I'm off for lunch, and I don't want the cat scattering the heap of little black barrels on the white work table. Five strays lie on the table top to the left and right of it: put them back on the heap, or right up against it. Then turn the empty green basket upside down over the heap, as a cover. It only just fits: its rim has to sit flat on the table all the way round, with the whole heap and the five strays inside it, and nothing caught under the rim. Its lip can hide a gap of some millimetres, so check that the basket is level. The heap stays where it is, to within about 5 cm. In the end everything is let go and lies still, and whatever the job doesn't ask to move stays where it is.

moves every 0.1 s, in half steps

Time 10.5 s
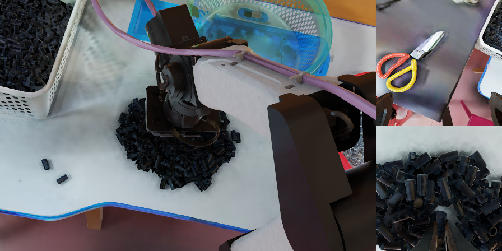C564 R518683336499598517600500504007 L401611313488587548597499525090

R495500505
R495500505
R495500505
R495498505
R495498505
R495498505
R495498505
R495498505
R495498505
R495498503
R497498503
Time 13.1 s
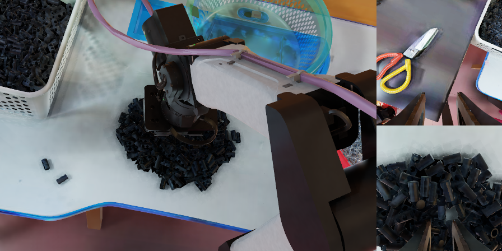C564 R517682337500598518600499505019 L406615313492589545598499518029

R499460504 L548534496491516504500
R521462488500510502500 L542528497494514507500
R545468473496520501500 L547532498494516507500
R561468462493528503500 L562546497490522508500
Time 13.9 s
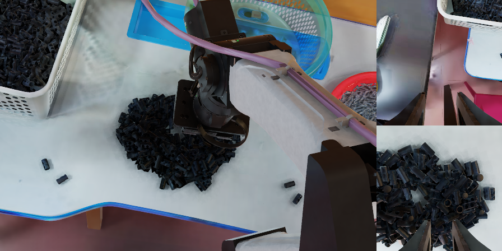C564 R530675333502599517599500487019 L424628313499593536600504493029

R546498455489520506500 L541534499493514505500
R543498454489518506500 L536536502493512505500
R547502451489518506500 L544544503491514506500
R561502444489524506500 L559560500486522507500
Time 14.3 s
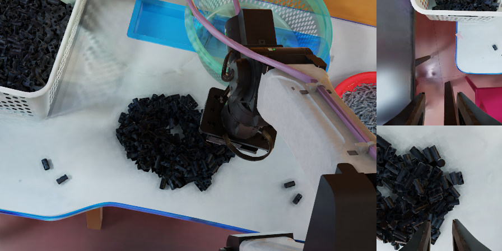C564 R539674328504599513596500473019 L433634313501595532598505482029

R541500453491516506500 L543546499489516506500
R538502455491514506500 L538542502491514506500
R543504452490516508500 L542544503491516506500
R557506445488522508500 L557558502486520507500
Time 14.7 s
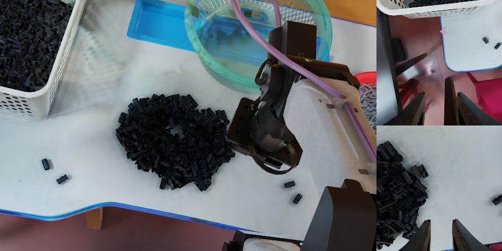C564 R548674322504599510592500460019 L442641314503597526595505470029

R560508441488522508500 L564568499484524507500
R555510442488520508500 L562566499486522507500
R555510442490520510500 L559564500486524507500
R529508459492510509500 L537544500491514506500
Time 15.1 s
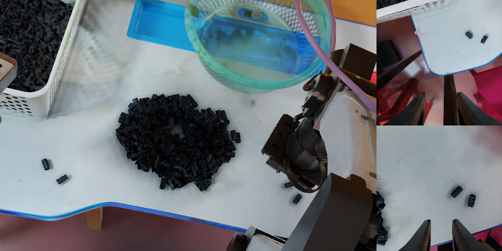C564 R561675315505600505583499445019 L453651314504598517590505456029

R527516461492510509500 L537546500491516506500
R527524461492512510500 L542552497491518506500
R543532454490522510500 L556566496486526507500
R529524469494514507500 L559576494484528509500
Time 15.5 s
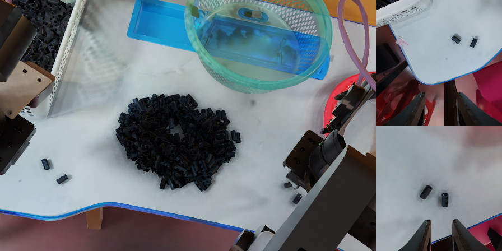C564 R567678309502600499577498436019 L461659315503599512584504447029

R509514486 L554574495484528507500
R497504495 L550568496487528505500
R493502494 L538548496489520504500
R491502494 L529540498491518502500
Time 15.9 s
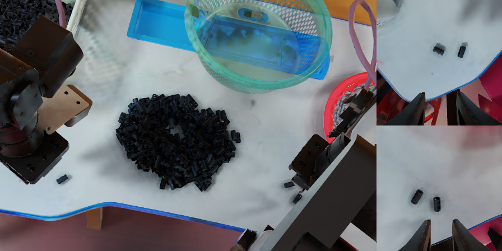C564 R569679309502600499576498435019 L468670315500600506577503437029

R491502494 L523534499492516500500
R491502494 L521532498492516500500
R491502494 L519530496492516500500
R491502494 L517524496494514501500
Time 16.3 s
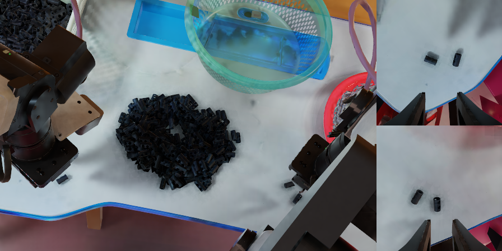C564 R569679309502600499576498435019 L470675315500600503573502432029

R491502494 L515520497494512501500
R491502494 L513518497494510501500
R493500496 L513518495494510501500
R495500497 L513514497494510501500
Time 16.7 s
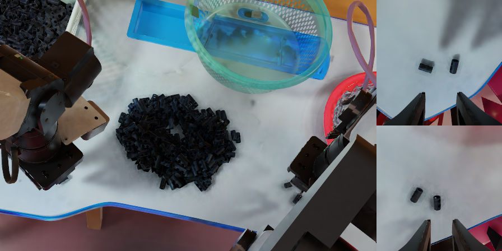C564 R568680308501600499577498436019 L472679315500600501570501429029

R494498499 L513512497494510501500
R494498499 L509508496496508501500
R496498499 L507504495496506501500
R496498499 L505500495
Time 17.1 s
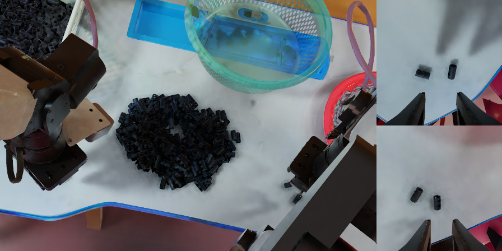C564 R568680308501600499577498436019 L473680315500600501568501427029

R496498499 L504500493
R496498499 L504500493
R496498499 L504500493
R496498499 L504500493
R497498497 L503500495
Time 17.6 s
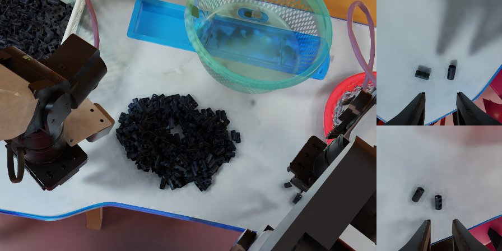C564 R568680308501600499577499436019 L473680315500600501568501427029

R497500497 L501500494
L498500491
L496500491
L496500491
L496500491
R496514499 L496500491
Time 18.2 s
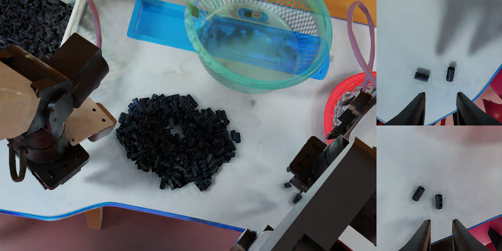C564 R568680308500600499577499436019 L473680316500600500568500426029

R494526501 L496500491
R495532505 L497500493
R500524510 L499500496
R503520513
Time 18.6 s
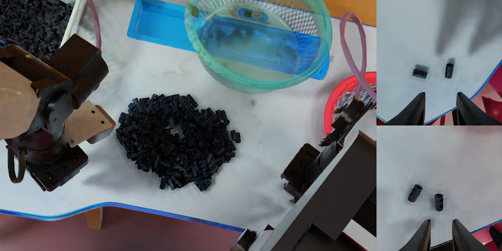C564 R567683307499600498577499436019 L473680315499600499567500426029

R505520513
R502522511
R502524511
R504522511
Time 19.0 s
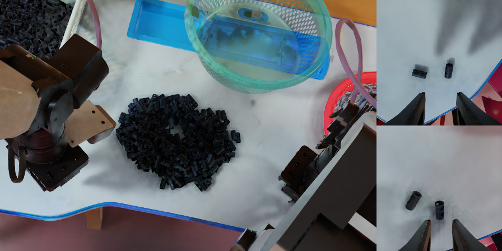C564 R567686307500600498577499436019 L473680315499600499567500426029

R504520511
R504514511
R504508511
R502506511
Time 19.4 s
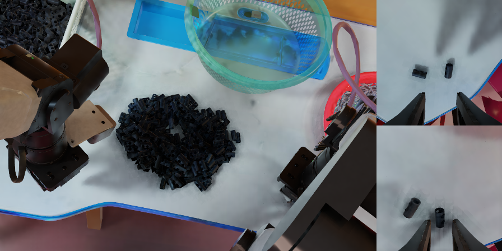C564 R567688307500600499577499436019 L473680315499600499567500426029

R500506508
R501506506
R499506506
R499504506
R499504506
R499504506
R499504506
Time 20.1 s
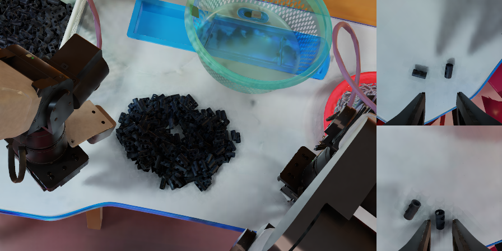C564 R567688308500600499577499436019 L473680315499600499567499426029

R499504506
R499504504
R501502504
hold
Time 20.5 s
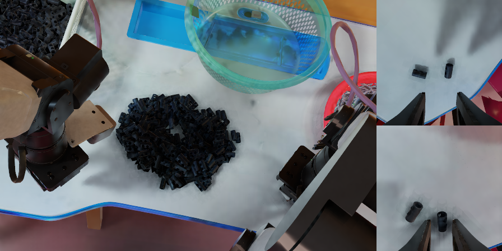C564 R567688308500600499577499436019 L473680315499600499567499426029

hold
hold
R500500500500500500495
R500500500500500500495
R500500500500500500494
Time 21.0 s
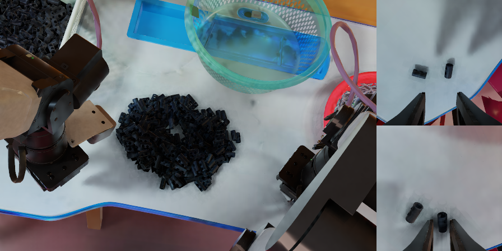C564 R567689308500600499577499436014 L473680315499600499567499426029

R500500500500500500495
R500500500500500500495
R500500500500500500495
R500500500500500500495
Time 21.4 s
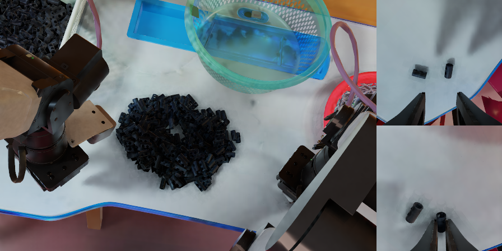C564 R567689308500600499577499436007 L473680315499600499567499426029

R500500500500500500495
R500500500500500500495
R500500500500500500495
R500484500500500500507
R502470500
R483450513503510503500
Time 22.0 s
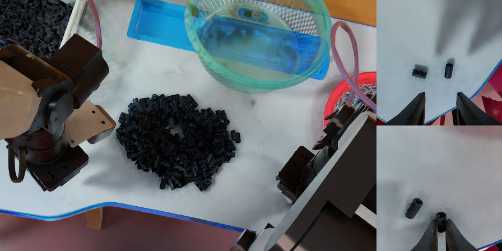C564 R566687308500600498576499436007 L473680315499600499567499426029

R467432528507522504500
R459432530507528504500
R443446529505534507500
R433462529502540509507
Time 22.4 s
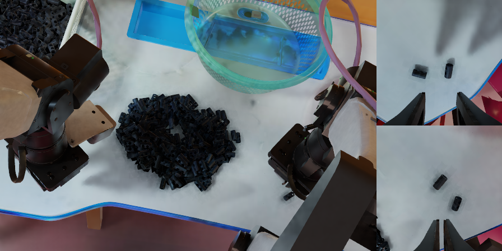C564 R559679314499600503571503429003 L473680315499600499567499426029

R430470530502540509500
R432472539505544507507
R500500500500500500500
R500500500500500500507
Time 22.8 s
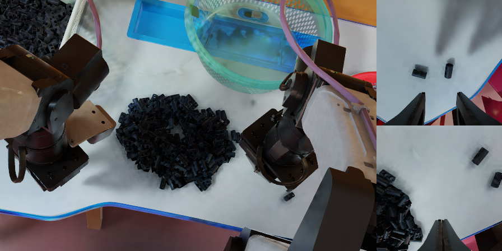C564 R551678317495600504563506423000 L473680315499600499567499426029

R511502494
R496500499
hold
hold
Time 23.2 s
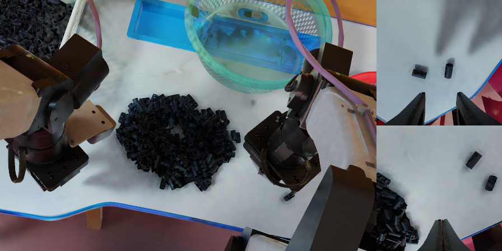C564 R551678316496600503564505424000 L473680315499600499567499426029

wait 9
R500500500
hold
hold
hold
hold
hold
hold
R526504485498510498528
R553508470495518495528
R572510460493524494516
R570508460493520492500
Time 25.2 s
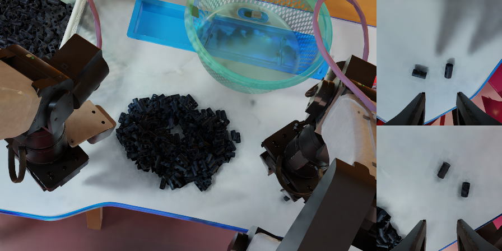C564 R559679312498600502555502417027 L473680315499600499567499426029

R554508469495512495500
R530522482497504497500
R516530493
R508536500
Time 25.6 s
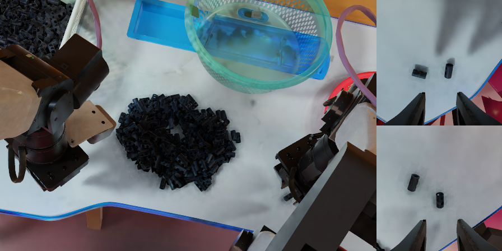C564 R563682308498600498552499415027 L473680315499600499567499426029

R509528504
R510522508505500497500
R512518509505500495500
R510520508
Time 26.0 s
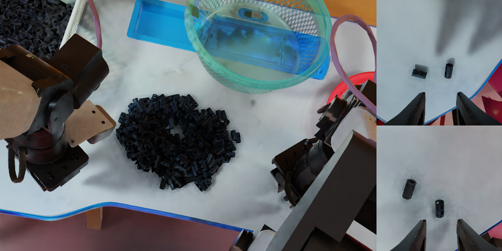C564 R563685308499600498553499415027 L473680315499600499567499426029

R509520506
R509520506
R509516506
R509510506
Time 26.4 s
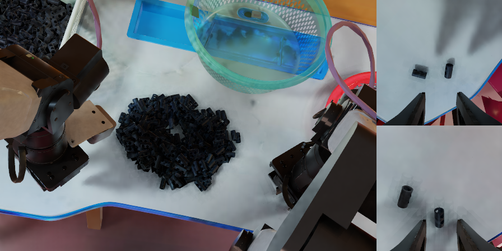C564 R563688308499600498553499415027 L473680315499600499567499426029

R507504506
R507502506
R505502503
R505502503
R506502501
R506502501
R506502501
R504502501
R504502501
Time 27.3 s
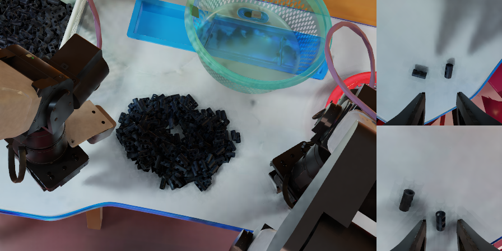C564 R563688309500600499553499415027 L473680315499600499567499426029

R504502501
R504502501
R504502501
R504502501
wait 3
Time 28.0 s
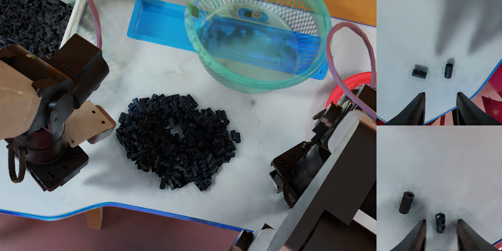C564 R564688309500600500553500415027 L473680315499600499567499426029

hold
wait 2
R500500500500500502495
R500500500500500502495
R500500500500500500494
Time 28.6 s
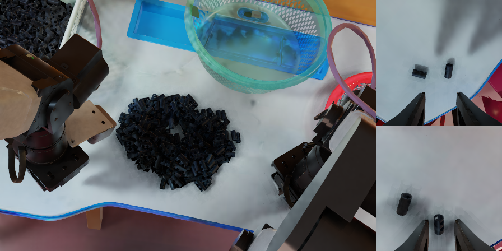C564 R564689309500600499552499415022 L473680315499600499567499426029

R500498502500500500494
R500498502502500500494
R500498502502500500494
R500498502502500500494
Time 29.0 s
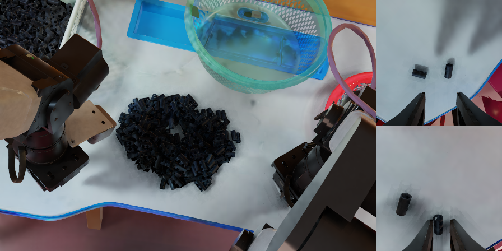C564 R564689309500600499552499415014 L473680315499600499567499426029

R500498502502500500494
R498498502502500500495
R497498503502500500495
R497498503502500500495
